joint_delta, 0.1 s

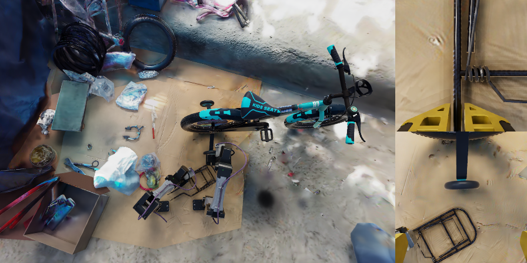R joints -13 76 97 -84 -7 -12, 268 -223 305, 46 2 -89, 1 -100 -1, 93. L joints -44 80 33 -17 7 17, 191 -34 23, 22 -38 -90, -88 -47 -2, 7. Camera -23 4 1699, 31 -8 -95, -4 -100 7

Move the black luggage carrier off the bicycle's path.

L487588566551565565493
